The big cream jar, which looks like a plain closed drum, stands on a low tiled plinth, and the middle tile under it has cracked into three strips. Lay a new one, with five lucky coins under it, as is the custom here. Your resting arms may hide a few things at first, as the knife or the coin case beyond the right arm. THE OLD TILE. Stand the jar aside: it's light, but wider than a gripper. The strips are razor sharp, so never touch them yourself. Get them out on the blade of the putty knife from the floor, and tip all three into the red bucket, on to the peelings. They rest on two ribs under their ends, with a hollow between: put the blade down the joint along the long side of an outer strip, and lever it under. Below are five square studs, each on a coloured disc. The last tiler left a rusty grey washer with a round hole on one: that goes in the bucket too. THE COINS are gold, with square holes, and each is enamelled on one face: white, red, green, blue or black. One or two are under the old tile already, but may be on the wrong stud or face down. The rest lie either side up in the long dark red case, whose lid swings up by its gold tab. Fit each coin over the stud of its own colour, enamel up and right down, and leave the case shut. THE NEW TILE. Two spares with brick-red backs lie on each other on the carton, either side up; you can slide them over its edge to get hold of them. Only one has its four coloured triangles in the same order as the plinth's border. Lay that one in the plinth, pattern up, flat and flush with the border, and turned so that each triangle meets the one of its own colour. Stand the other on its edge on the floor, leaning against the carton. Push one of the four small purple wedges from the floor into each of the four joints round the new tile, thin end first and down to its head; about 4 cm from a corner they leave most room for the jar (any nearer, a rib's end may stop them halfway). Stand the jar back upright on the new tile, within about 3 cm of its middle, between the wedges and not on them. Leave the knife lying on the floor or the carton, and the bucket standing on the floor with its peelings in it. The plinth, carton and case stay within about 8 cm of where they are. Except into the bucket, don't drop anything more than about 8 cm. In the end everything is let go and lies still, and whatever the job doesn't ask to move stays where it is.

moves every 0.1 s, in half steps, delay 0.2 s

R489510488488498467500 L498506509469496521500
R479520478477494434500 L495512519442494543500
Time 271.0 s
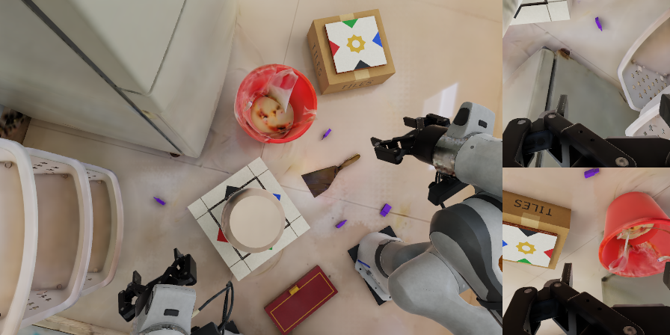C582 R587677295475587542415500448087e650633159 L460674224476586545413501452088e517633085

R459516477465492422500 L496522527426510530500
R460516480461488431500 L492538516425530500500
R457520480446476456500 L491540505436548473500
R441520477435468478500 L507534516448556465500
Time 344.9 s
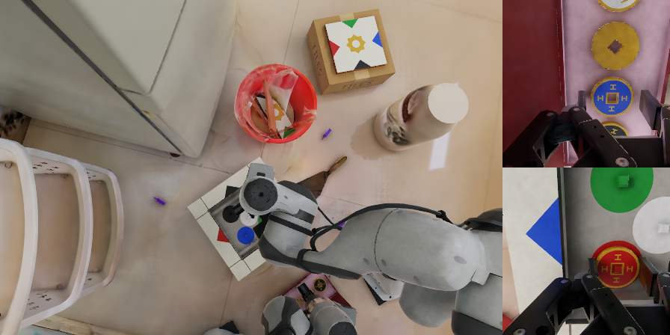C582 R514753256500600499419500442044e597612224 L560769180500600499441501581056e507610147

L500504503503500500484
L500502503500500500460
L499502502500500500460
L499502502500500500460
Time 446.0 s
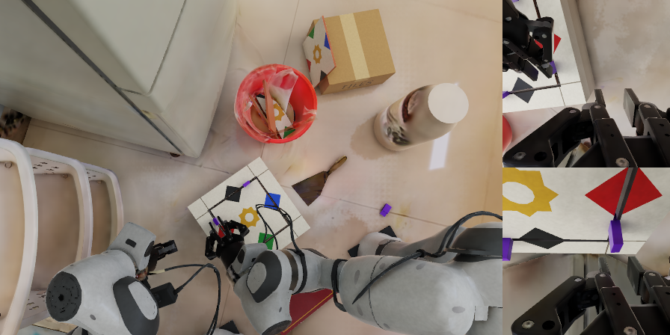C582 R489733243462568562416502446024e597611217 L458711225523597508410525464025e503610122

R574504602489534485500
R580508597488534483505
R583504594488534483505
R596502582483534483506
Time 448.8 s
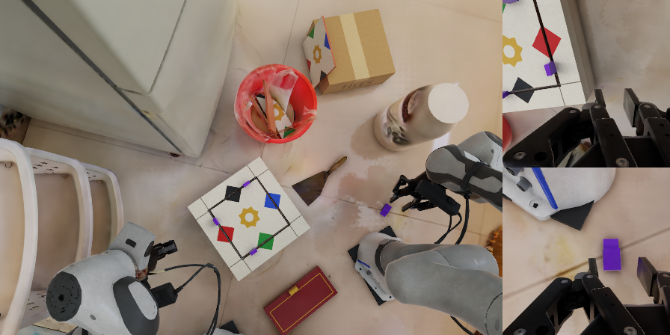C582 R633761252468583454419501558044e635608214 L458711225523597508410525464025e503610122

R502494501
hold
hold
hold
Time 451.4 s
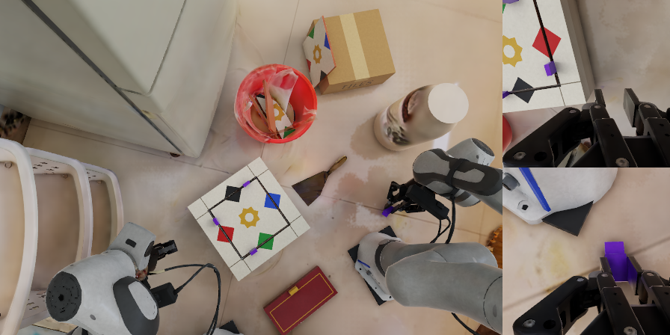C582 R630767249467583454419500559021e633609221 L458711225523597508410525464025e503610122

R500482500
R500464500
R482428509501500498490
R466406513500498497490
R447396521498496493490
R440400526498494493490
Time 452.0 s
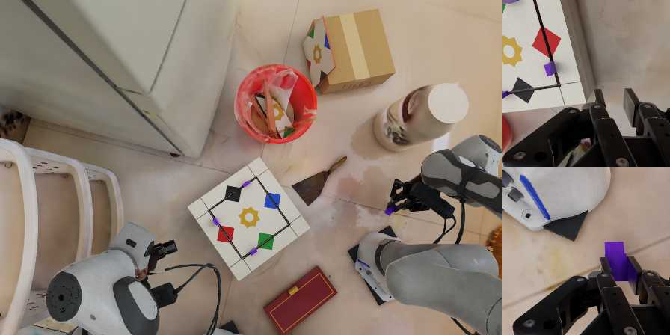C582 R627754251468583455419500558021e636609206 L458711225523597508410525464025e503610122

R422410526497492500490
R407418522495490506490
R395436514493486515490
R387450511492484519490
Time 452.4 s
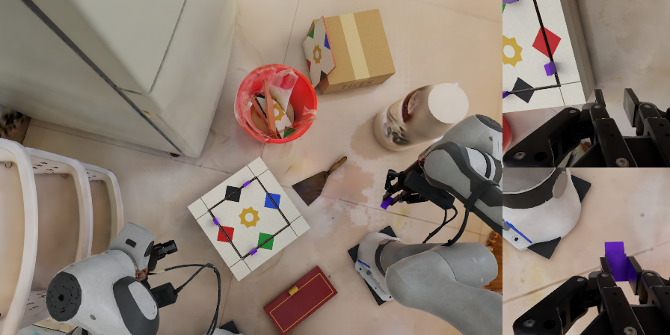C582 R611735256471582451415501553021e639612192 L458711225523597508410525464025e503610122

R382464504492484525490
R381472503493482528490
R379476499496474536490
R378478500503466544490
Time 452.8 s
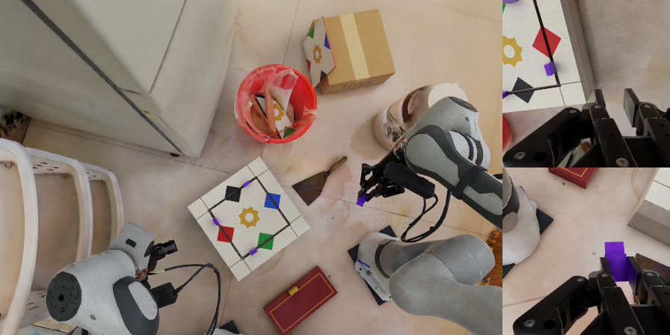C582 R586727257464574443410487541021e639610200 L458711225523597508410525464025e503610122

R392482499511460553490
R404488496517458561490
R427494494522458565490
R437498492526458563490
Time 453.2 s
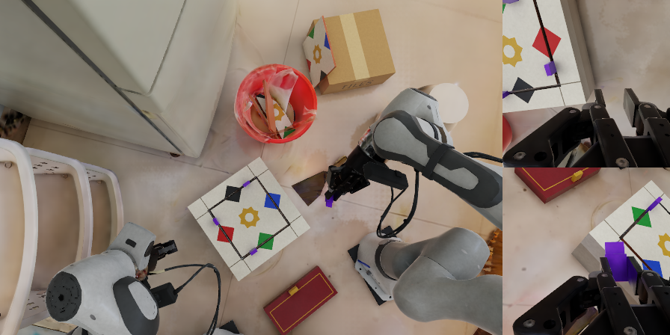C582 R565723257457564437412455515021e634608211 L458711225523597508410525464025e503610122

R448500491529458560490
R452502489531458559490
R458504491535460558490
R462504489538462557490
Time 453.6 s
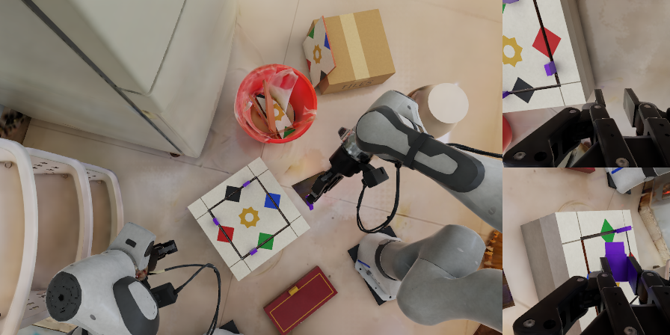C582 R552723255451556433444421476021e630608218 L458711225523597508410525464025e503610122

R467504486544462554490
R471508484546464554490
R476506482551466552490
R480506481552468550490
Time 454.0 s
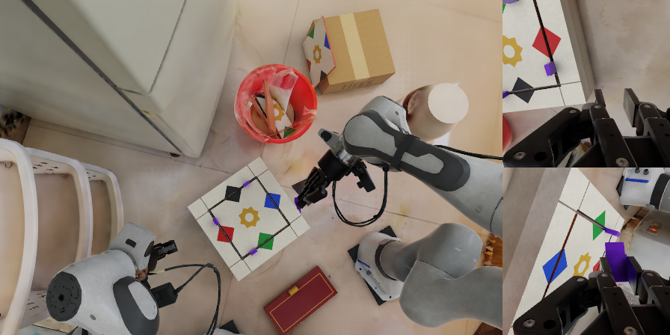C582 R544724253448555435493421439021e629608220 L458711225523597508410525464025e503610122

R482506480553470549490
R482506480555472550490
R484512482554474547490
R485516480553474546490
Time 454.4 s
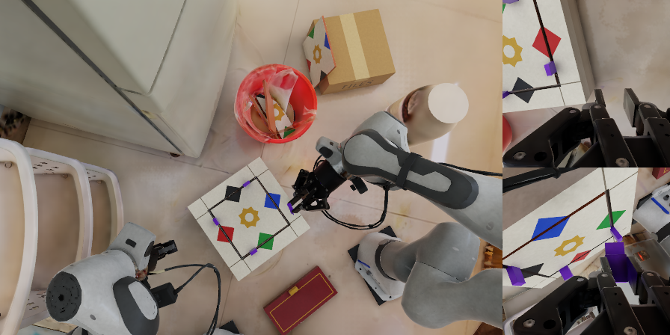C582 R540725249442558443537457418021e635608216 L458711225523597508410525464025e503610122

R489542485536482532490e477496515
R492566494517492517490e431490537
R497564500506496505490
R493540502
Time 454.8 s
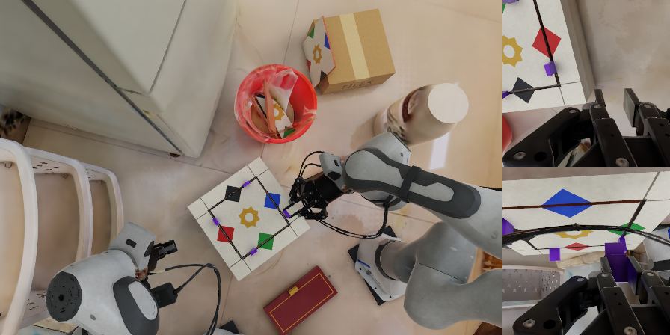C582 R538731246434557452557497418021e638609216 L458711225523597508410525464025e503610122

R496508502
hold
hold
hold
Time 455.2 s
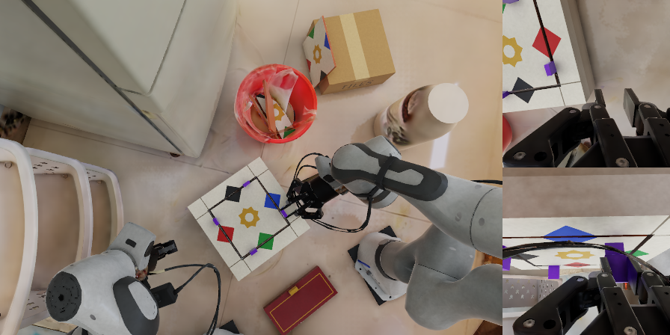C582 R537739246434558452558499418021e627608221 L458711225523597508410525464025e503610122

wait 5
R500506500
R499512502501500498490
R499514502
R499512502
R499510502
R499510502
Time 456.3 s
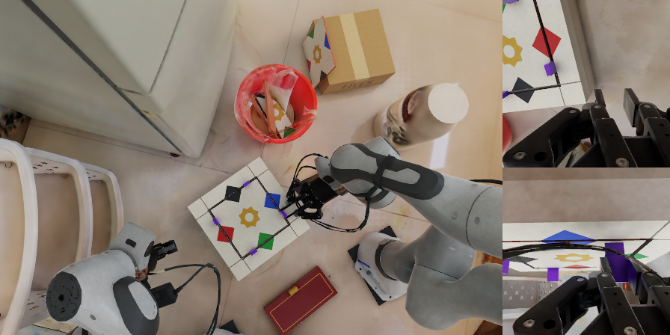C582 R537741246434558452558499418021e626608222 L458711225523597508410525464025e503610122

R499508502
R497502503
hold
hold
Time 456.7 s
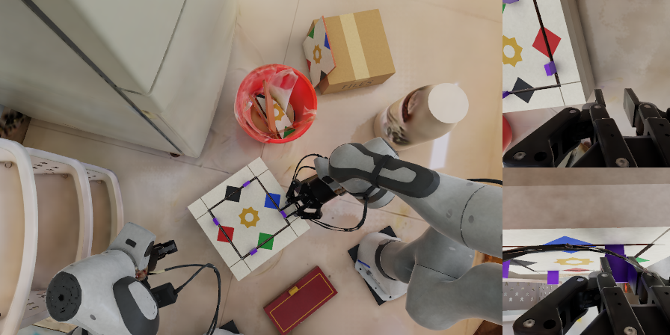C582 R537742246434558452558499418021e624608223 L458711225523597508410525464025e503610122

hold
hold
hold
hold
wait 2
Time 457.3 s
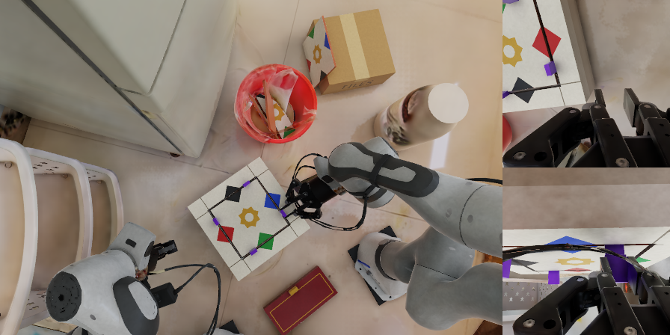C582 R537742246434558452558499418021e623608223 L458711225523597508410525464025e503610122

R500510500
R500518500
R500518500
R499510502
R499504502
R500506500
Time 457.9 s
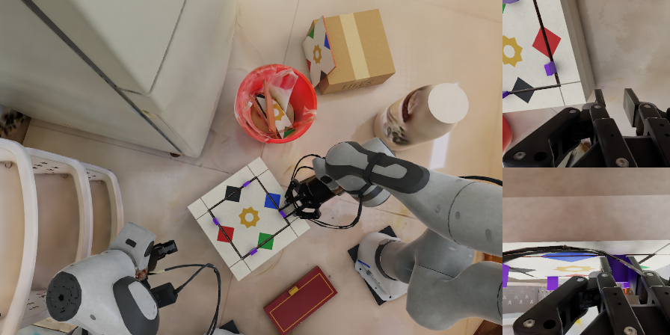C582 R537745246434558452558499419021e620608224 L458711225523597508410525464025e503610122

R502506501
R503506500
R503506500
R503506500
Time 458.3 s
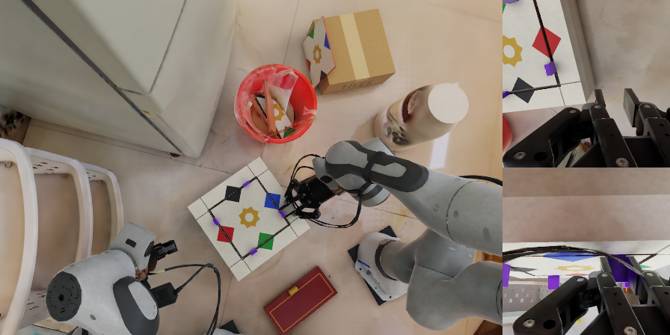C582 R537745246434557452558499418021e619608225 L458711225523597508410525464025e503610122

R503506500
R503506500
R503506500
R503506500
R503506500
R503506500
R503506500
R503506500
R503506500
R503502500501500498514
R503500500501500498514
R503492500501500498514
R501480498500500500507
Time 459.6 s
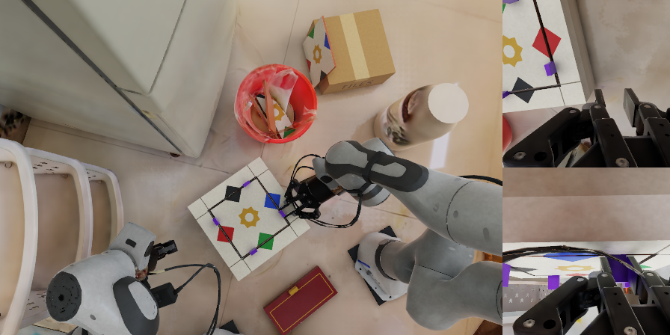C582 R537745246434558452558499418025e620608224 L458711225523597508410525464025e503610122

R503448500 L521496512507514498500
R504424501 L542492524511528496500
R535410524503506487500 L571486540519540492509
R564418542504512473500 L583484547525552489509
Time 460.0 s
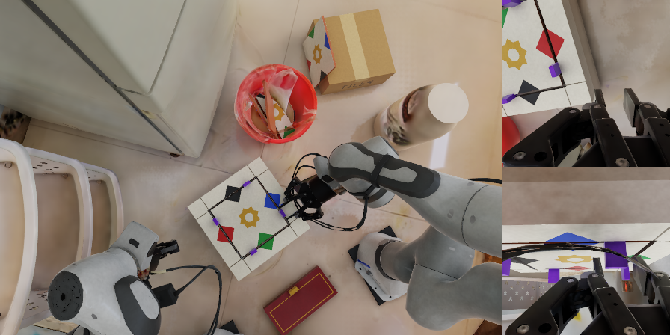C582 R537736247434558452558499418035e631609218 L463711228525596510407527475025e502610122

R587422558506514464506 L589486550524552486513
R593426561503514461506 L586488550522550489506
R595432568505516460508 L586490553520544491511
R592428568505516460500 L589494552520540491506
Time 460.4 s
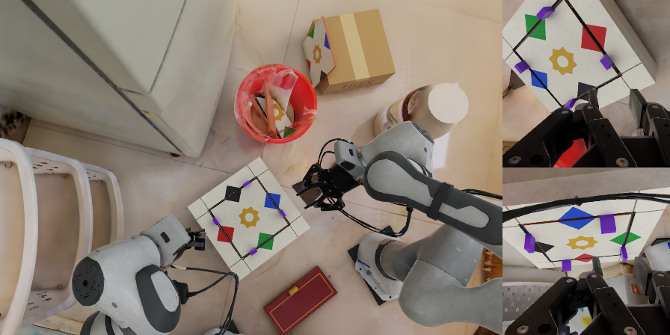C582 R550721257442571460549491413039e649613202 L479708237536592514407535513038e499609122

R594430565505516460506 L587500551519536492512
R594428565505516460500 L588502554516530493507
R597434567503514461506 L588504554515524494512
R599440569500510459500 L588506554514522496506
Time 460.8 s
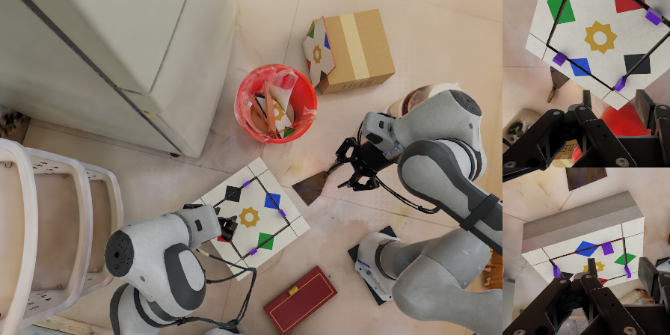C582 R569707271461586469534482408047e648615190 L498706247546588515418535545050e494608128

R604450572495506459508 L589508552514520496510
R602454574492504460505 L589508552514520496506
R608460573489502460509 L586510553514518496512
R611466573487500459505 L588510554513518497506
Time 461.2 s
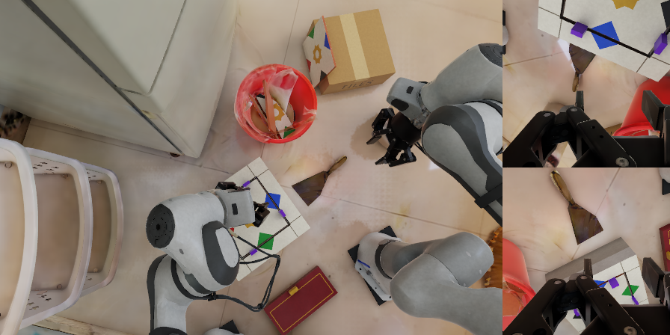C582 R590695286485594470522473406055e639611195 L518707258551584516428532562062e493607137

R611468573485498459508 L590510554513518497510
R611468573483498460505 L588512554511516496500
R612466574485498462509 L586516553512514495508
R614466573485498462505 L588516554513514497500
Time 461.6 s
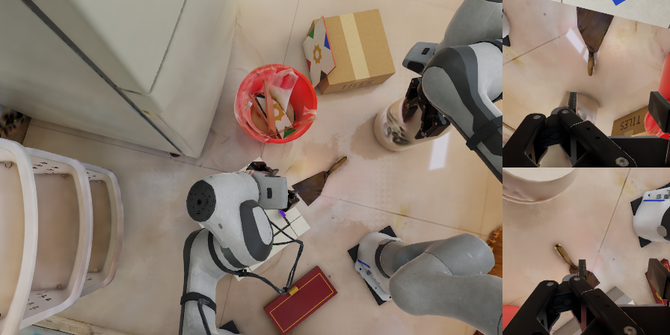C582 R613689302514591460512459410064e628608214 L537709269555582516439527574073e493608149

R611472570484496469508 L589516552513514497505
R612476572485494474500 L589516552513514497500
R619484569487494484509 L585518554511512496505
R617488565486494491505 L589518555511512496500
